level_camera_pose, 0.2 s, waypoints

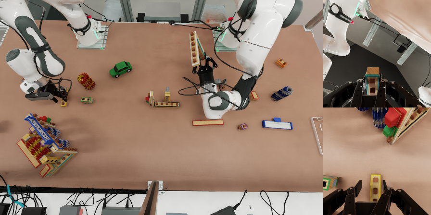R -626 886 345, 4 97 -23, -100 2 -8, 58. L 225 699 541, -13 -17 98, -86 50 -3, 32. Camera 935, 0 95 32, 100 0 0
R343721336504597477400502492058 L556675385487483598414550497032

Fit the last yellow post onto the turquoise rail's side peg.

R342721337502597475400500493058 L556675385487483598414550497000
